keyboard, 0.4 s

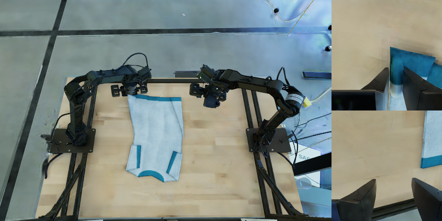R 198 939 509, -26 95 17, -96 -27 6, 38. L -199 1003 556, -25 95 17, 95 20 24, 12. Camera 1049, 1 91 41, 100 -1 0

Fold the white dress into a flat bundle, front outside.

L> d40 r20 w2 i3 e8 j12 x12
